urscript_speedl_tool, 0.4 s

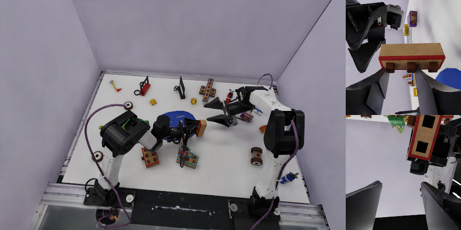R 186 706 491, -87 49 -6, 9 3 -100, 63. L 133 773 460, 99 12 12, -10 99 -13, 45. Camera 882, 2 83 56, 100 -3 0

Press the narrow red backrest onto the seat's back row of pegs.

speedl(in_tool([-0.022, 0.064, -0.062, 0.22, 0.35, -0.38]), a=5) # right
rq_move(76) # right
speedl(in_tool([-0.004, -0.051, 0.002, 0.14, -0.02, 0.13]), a=5) # left
rq_move(255) # left
